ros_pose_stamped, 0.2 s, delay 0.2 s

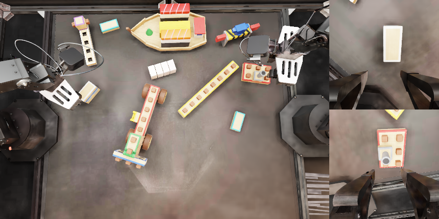R 168 -304 107, 0 0 -100, 99 -15 0, 39. L 98 306 82, 2 -3 -100, -63 -78 1, 52. Camera -29 15 697, 13 0 -99, -1 -100 0
right_pose: {position: {x: 0.1681, y: -0.3040, z: 0.1068}, orientation: {x: -0.760, y: -0.650, z: 0.000, w: 0.001}}
right_gripper: {position: 0.0393}
left_pose: {position: {x: 0.0985, y: 0.3061, z: 0.0823}, orientation: {x: 0.942, y: -0.335, z: 0.013, w: 0.011}}
left_gripper: {position: 0.0518}

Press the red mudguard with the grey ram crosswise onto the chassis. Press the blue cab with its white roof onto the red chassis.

right_pose: {position: {x: 0.1672, y: -0.3068, z: 0.0740}, orientation: {x: -0.760, y: -0.650, z: 0.000, w: 0.000}}
right_gripper: {position: 0.0392}
left_pose: {position: {x: 0.1153, y: 0.2798, z: 0.0597}, orientation: {x: 0.942, y: -0.336, z: 0.015, w: 0.010}}
left_gripper: {position: 0.0531}
